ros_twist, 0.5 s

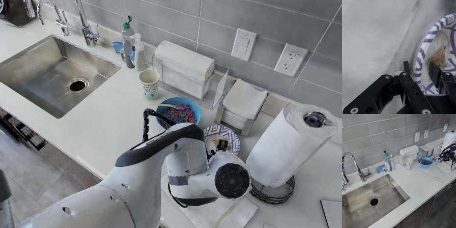R 674 -375 28, 52 23 -82, 76 31 57, 34. Camera 290 -451 724, 51 36 -78, 58 -81 0

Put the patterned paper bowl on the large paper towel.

twist: {linear: {x: 0.000, y: 0.000, z: -0.001}, angular: {x: 0.00, y: 0.00, z: 0.00}}
gripper: {position: 0.034}
